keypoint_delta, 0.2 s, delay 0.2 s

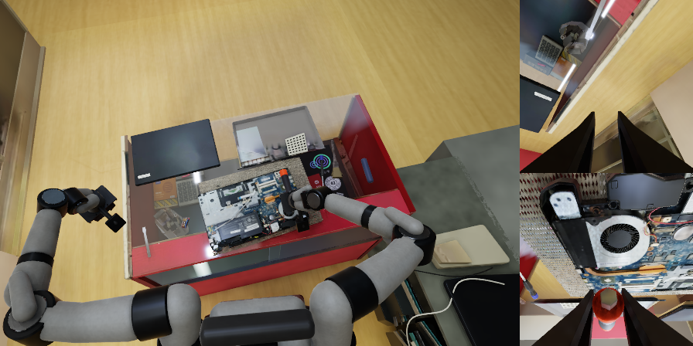R 93 1085 461, -10 90 42, -97 2 -25, 28. L -516 949 367, -14 99 11, -64 -1 -77, 23. Camera 1162, -2 88 47, 100 2 0

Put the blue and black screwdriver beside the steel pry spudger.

R445497481470500493524499507 L500500500497500497503500503
